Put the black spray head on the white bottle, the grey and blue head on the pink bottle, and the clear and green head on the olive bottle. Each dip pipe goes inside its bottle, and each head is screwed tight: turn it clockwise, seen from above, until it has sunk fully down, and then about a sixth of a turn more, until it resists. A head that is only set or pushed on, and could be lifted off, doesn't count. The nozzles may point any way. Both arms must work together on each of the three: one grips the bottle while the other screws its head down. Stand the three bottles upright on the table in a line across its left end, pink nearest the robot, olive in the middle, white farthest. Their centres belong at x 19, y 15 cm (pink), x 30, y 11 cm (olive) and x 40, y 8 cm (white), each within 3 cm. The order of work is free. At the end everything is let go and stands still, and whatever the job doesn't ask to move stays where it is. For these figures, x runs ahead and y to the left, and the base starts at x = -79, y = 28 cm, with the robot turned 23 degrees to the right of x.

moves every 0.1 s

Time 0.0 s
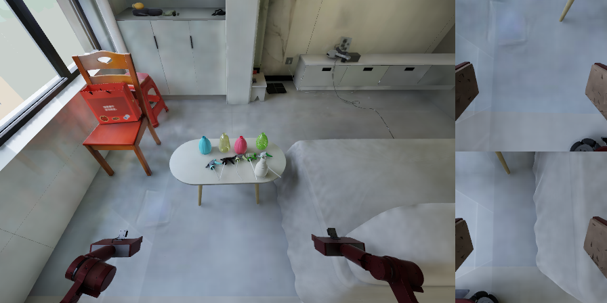C549 R599709310498586551600503500074e605637202 L397711309499587549600501501074e394636202 E500549

E500604
R499502498 L500498502 E500604
R499502498 L500498503 E500562
L501498502 E500515
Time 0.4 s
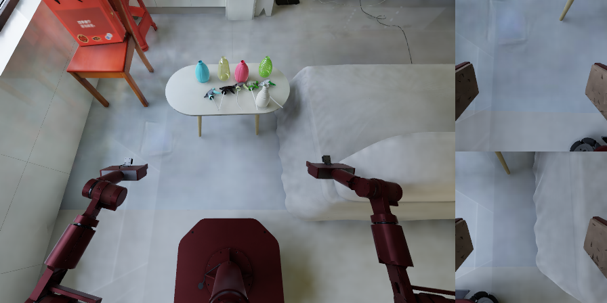C569 R599701314497586551600503500074e606629205 L397703311498587549600501502074e394628204 E500570

L501498502
hold
R498495494498499500500 L505492497502499487500
R496490490496499500500 L509485493504497475500
R495488489496498500500 L510481489504494467500
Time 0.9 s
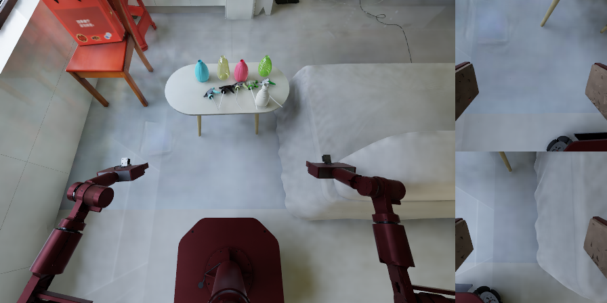C569 R598698312496587549600503502074e606629205 L401699309519583552597476504074e388626200 E500570

R496488488496498500500 L513479487504493463500
R496488488495498500500 L512478487502492461500
R495488487495498500500 L511478487499490461500
R494486486495499500500 L511479489496488462500
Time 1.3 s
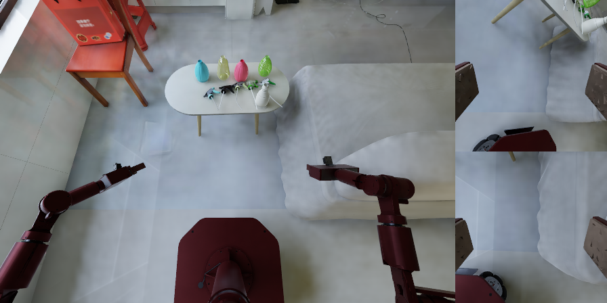C569 R596693307495590543600504504074e607628204 L406690305550564558572432513074e377622194 E500570

R494486484494499499500 L513480488494488463500
R494486483494498499500 L512481489491486464500
R493486483494498499500 L512483489488485465500
R493487483493498499500 L512485488486484467500
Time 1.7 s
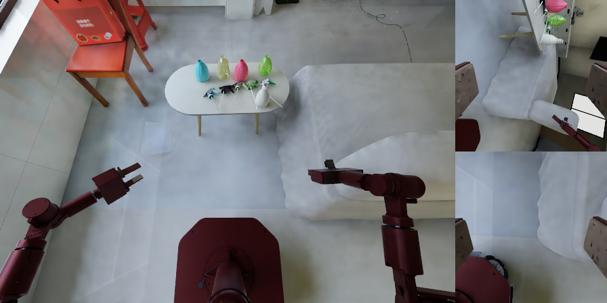C569 R594687299496594533600502506074e606628204 L412682299566538564517409537074e380623190 E500570

R493488483493498500500 L512486488484484468500
R494490484494499499500 L512489488481483471500
R494491483494499499500 L512490488479482473500
R493492483494499499500 L511491488477482475500
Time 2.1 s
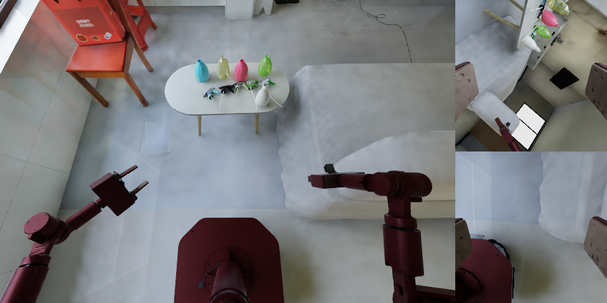C569 R591682291496597524600502508074e605629205 L416677295562530572466428560074e386621181 E500570

R493492483493499499500 L511492488475482477500
R494493485494499499500 L510494488474482480500
R495495488495499499500 L510495487473482482500
R495497489496500499500 L509497488476485487500
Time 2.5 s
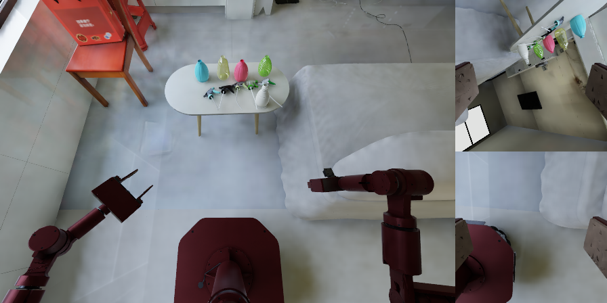C569 R588680285497599516600501509074e604629207 L421674290553542574431471566074e387616171 E500570

R497498494 L505498492485491493500
R497498494498500499500 L505496493483490493500
R496498491496499499500 L506497494480488491500
R496497489496499499500 L506498494482490494500
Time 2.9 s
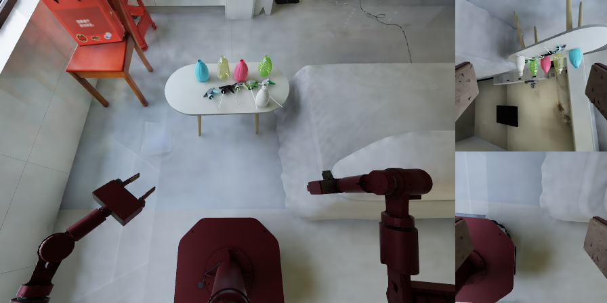C569 R587679283498599512600500509074e603629207 L423674287549554569420494560074e393615167 E500570

R498498494 L503498497491495497500
hold
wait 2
B505499501
B510499501
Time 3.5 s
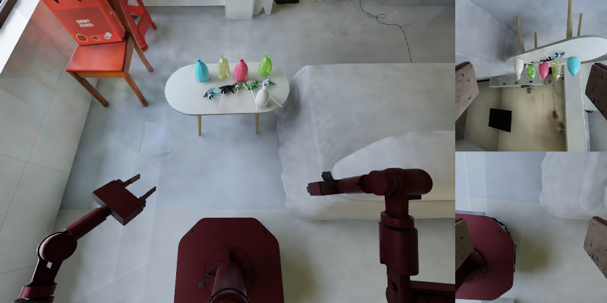C569 R587679281499599511600500510074e603629208 L424673286547558567418501557074e398616168 E500570

B515499501
B518499500
B519499500
B519499501
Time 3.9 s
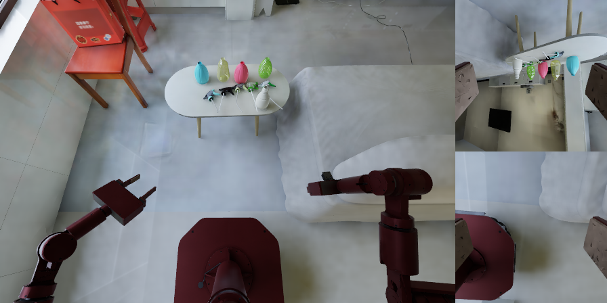C570 R585680277499599511600500508074e600631202 L423674284548558566419501558074e394617166 E500570

B519498501
B519498501
B519498500
B519498500
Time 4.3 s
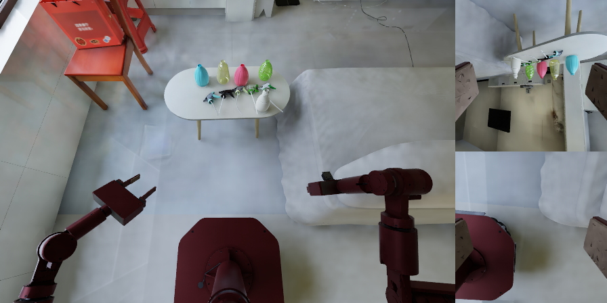C570 R588680275499599511599500510074e604630202 L425674280547558567417501556074e399617161 E500570

B519499501
B519499501
B519499501
B519499501
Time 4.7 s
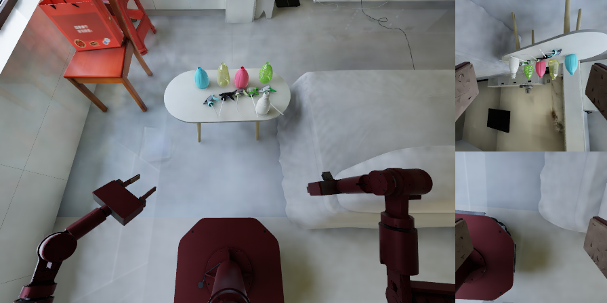C570 R586678277499599511600500510074e602629203 L424673282547558567418501557074e397616164 E500570

B519498501
B519498500
B519498500
B519498501
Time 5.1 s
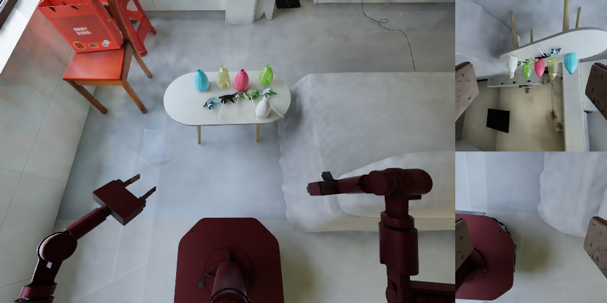C570 R591680277499599511600500509074e606630203 L428674284548558566418501558074e400617165 E500570

B519499501
B519499501
B519499501
B519498500
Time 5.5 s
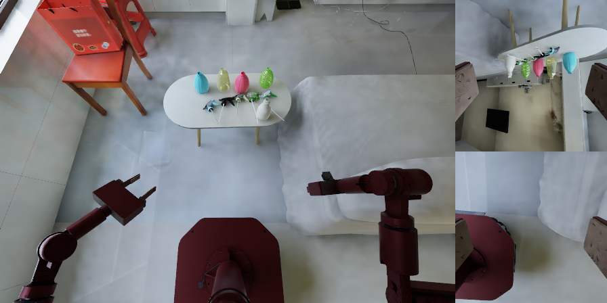C570 R587680281499599511600500509074e603630207 L425674286547558566418501557074e398617168 E500570

B519498500
B519498501
B519498501
B519499501
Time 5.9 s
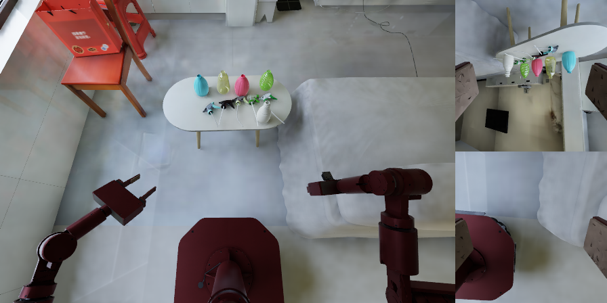C570 R585681274499599511600500509074e600631200 L423675282548558566419501558074e395618163 E500570

B519499501
B519499501
B519499501
B519498500
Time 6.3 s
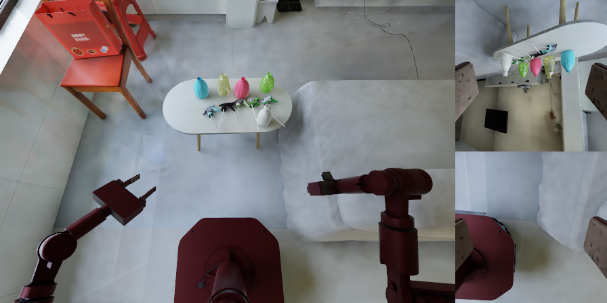C569 R583682284499599511599500512074e600633210 L420676286546558568417501555074e395619167 E500570

B519498500
B519498501
B519498501
B519499501
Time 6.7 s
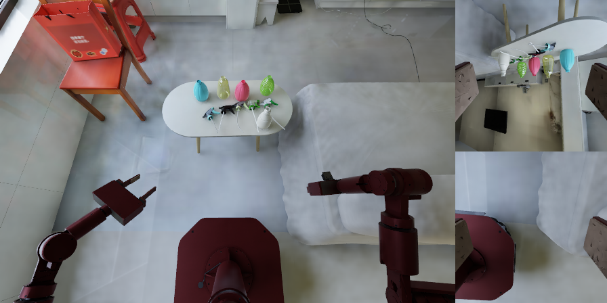C569 R587677274499599511600500510074e602628200 L424672279547558567418501557074e397615160 E500570

B519499501
B519499500
B519498500
B519498501
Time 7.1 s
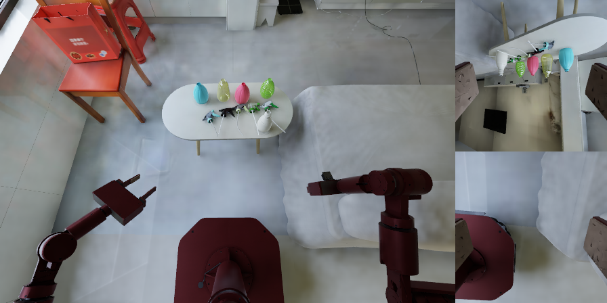C569 R585678279499599511600500510074e601628205 L422672284547558567418501557074e396615165 E500570

B519498501
B519498501
B519499501
B519499501
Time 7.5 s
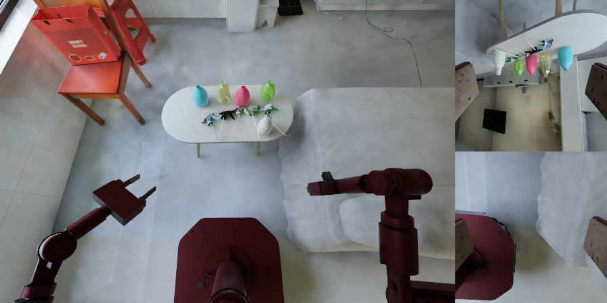C570 R589677280499599511600500510074e604628206 L426672285547558567418501557074e399615166 E500570

B519499501
B519499500
B519498500
B519498501
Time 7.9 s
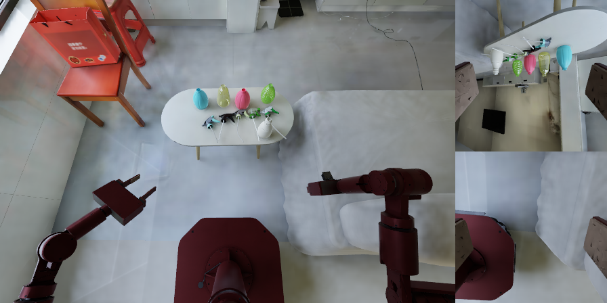C569 R586679280499599511599500510074e602630206 L423674285547558567418501557074e397617166 E500570

B519498501
B519498501
B519499501
B519499501
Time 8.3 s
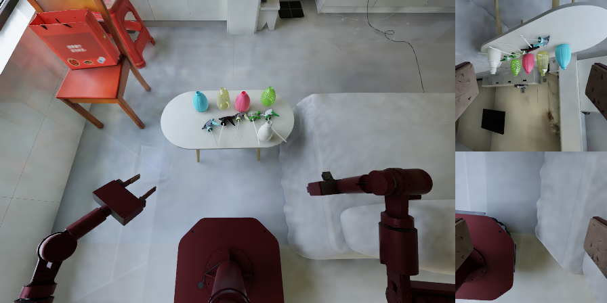C570 R589681278499599511600500509074e605632204 L426676284547558566418501557074e399619166 E500570

B519499501
B519498500
B519498500
B519498501
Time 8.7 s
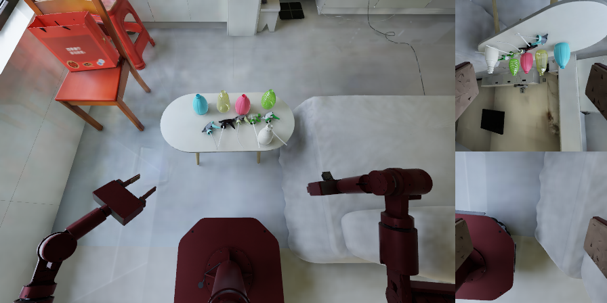C570 R590679280499599511599500511074e606630206 L427673283547558567417501556074e401616164 E500570

B519498501
B519499501
B519499501
B519499500
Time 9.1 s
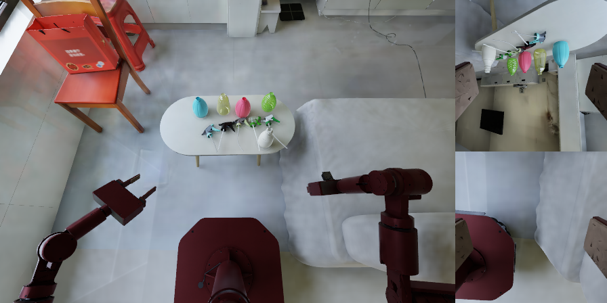C569 R586678278499599511600500510074e602629204 L423672283547558567418501557074e397615164 E500570

B519499500
B519498501
B519498501
B519498501
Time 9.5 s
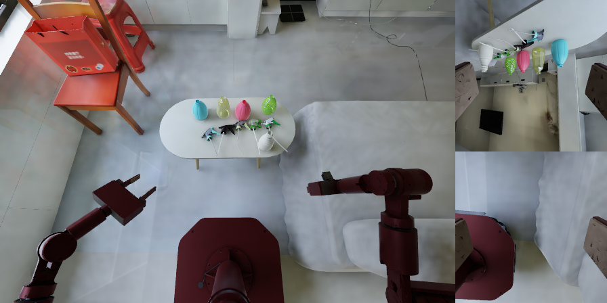C571 R585681276499599511600500509074e600631202 L422675282548558566418501558074e395618163 E500570

B519498500
B519499501
B519499501
B519499501
